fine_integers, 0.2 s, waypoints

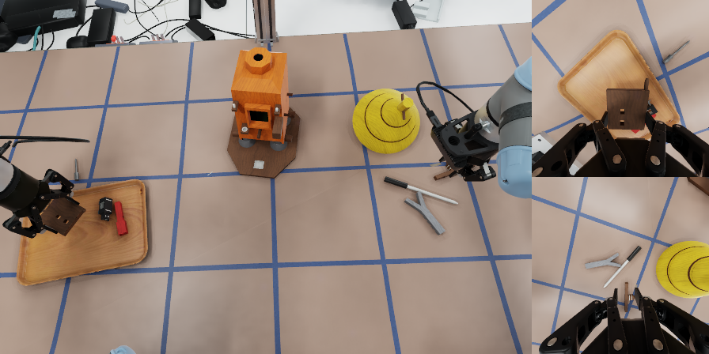R 491 -394 116, 6 0 -100, 95 31 5, 36. L 426 472 80, -8 -17 -98, 88 -48 1, 72. Camera 166 -19 798, 42 4 -91, -3 -100 -5
49120,-39352,11584,18136,25060,451,3618,42578,47249,8010,26065,15365,-2443,7193

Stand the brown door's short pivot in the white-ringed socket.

47874,-37865,13365,17921,24995,584,3587,42598,45128,8586,25403,16204,-2628,3193
